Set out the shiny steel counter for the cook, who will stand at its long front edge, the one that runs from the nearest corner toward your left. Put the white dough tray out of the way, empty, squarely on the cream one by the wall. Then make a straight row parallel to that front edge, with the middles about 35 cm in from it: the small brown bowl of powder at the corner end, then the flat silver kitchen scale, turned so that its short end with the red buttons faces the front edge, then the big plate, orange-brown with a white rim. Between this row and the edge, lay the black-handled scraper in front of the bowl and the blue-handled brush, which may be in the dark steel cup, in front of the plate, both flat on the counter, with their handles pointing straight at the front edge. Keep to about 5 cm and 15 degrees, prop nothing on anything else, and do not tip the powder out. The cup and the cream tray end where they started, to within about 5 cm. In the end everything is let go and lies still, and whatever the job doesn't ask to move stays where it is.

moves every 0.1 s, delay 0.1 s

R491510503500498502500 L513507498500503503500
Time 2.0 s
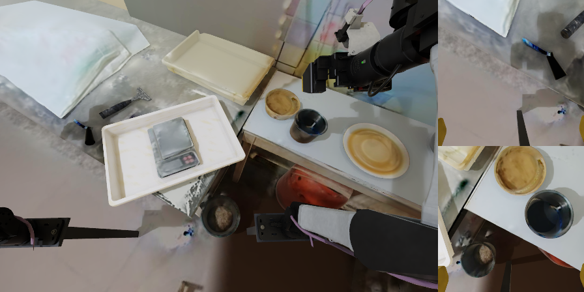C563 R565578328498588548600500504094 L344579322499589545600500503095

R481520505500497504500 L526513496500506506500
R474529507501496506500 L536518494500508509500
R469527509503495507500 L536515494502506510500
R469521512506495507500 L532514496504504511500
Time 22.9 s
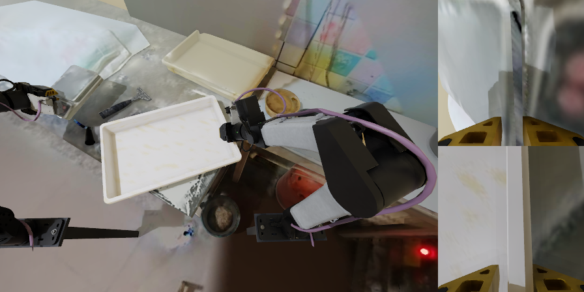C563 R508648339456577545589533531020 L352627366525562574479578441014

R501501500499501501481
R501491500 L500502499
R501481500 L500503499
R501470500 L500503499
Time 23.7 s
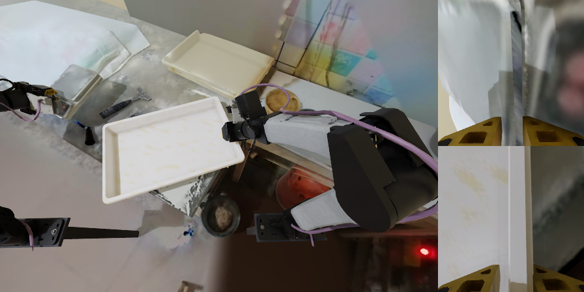C563 R511644336462583540592528529019 L352626366525562575480579442014

R487434510506500511490 L500503499
R484430512507500513490 L500503499
R482427512508499515490 L500503499
R480425513509499517490 L500503499
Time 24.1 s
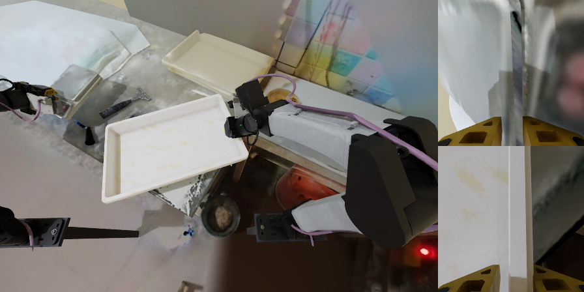C563 R513637335468587537593523527019 L352626366525562575480579442014

R477433514510499518490 L500502499
R475431515511499520490 L500502499
R473437517512499521490 L500502499
R472439518512498522490 L500502499
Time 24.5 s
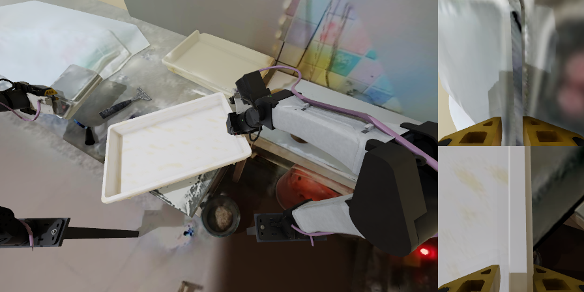C563 R515632334471589535594520526019 L352626366525562575480579442014

R471441518513498523490 L500502499
R471442518513498523490 L500502499
R471442519514498523490
R470442519514498523490
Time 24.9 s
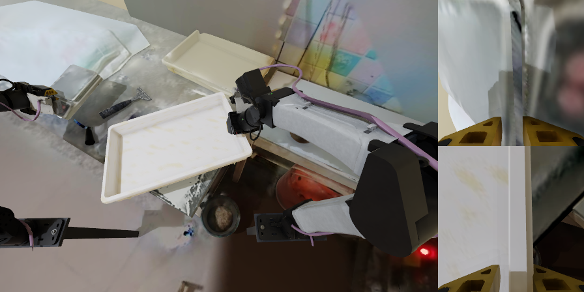C563 R515631334472590535595520526019 L352626366525562574480578441014

R471446519513498523490
R472456516510498521490
R475471510506497518490
R478485505503495514490
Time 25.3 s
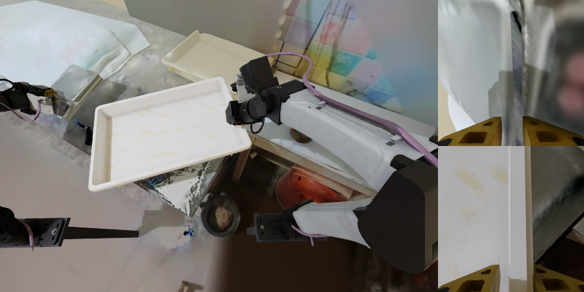C563 R513620338465583544593525526019 L352626366525562574480578441014

R482494500501494510490
R487496499501495507490
R490498500501496505490
R494500500501497503490
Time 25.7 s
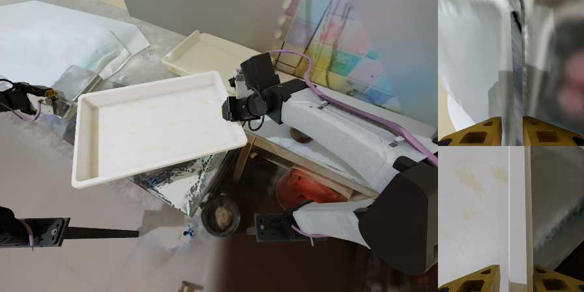C563 R509617339457579545590533529019 L352627366525562574480578441014

R497502499
R499504498
R501506498
R502507497
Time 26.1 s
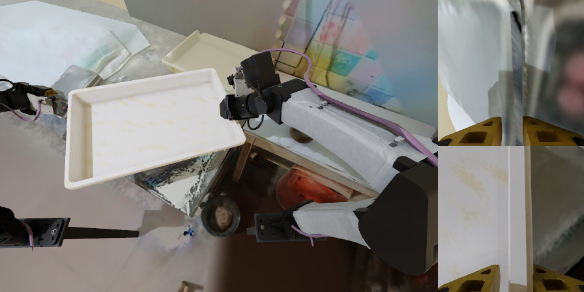C563 R507615340454576545588535531019 L352627366525562574480578441014

R502506497
R502505498
R501502499
R501502500
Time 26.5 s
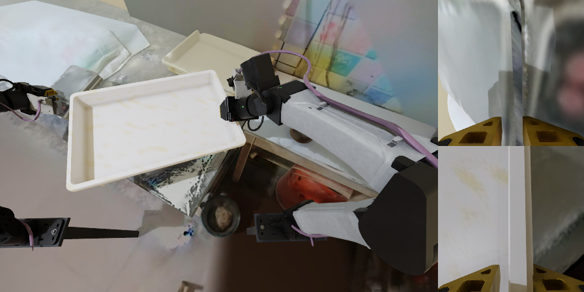C563 R507617339454577544588535531019 L352627366525562574480578441014

R501502500
R504501504499503499490
R506501508499504499490
R509500515499507499490
R513499522499510499490
R515497529499512499490
R516493534501514499490
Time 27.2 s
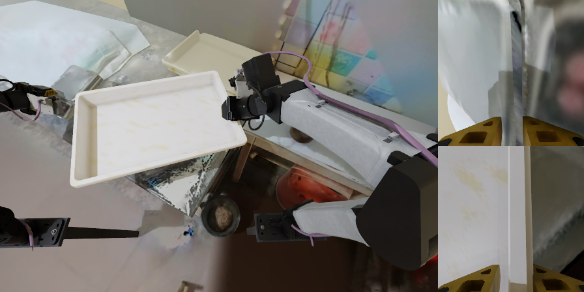C563 R509618341456578544589535528019 L352627366525562574480578441014

R517489537502516499490
R518488536502516499490
R518489537502516499490
R519489537502516499490
